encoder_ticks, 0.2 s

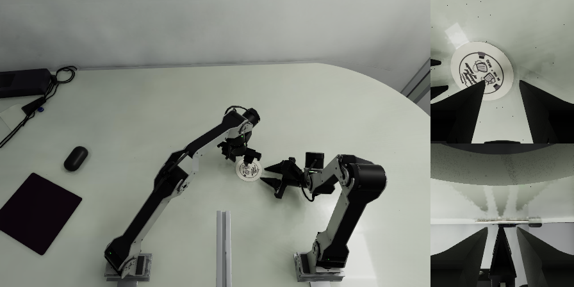R joints -4 112 29 28 -53 -49, 310 -168 20, 39 77 -50, -89 46 2, 40. L joints -42 150 133 -70 9 -15, 358 -78 28, -6 -16 -99, 46 87 -17, 46. Camera -106 8 897, 53 1 -85, -1 -100 -1
2005,3320,2373,2363,1442,1494,40,1569,3750,3556,1255,2149,1873,46

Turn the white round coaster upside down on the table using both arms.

2005,3320,2373,2363,1442,1494,40,1568,3738,3520,1286,2153,1870,45
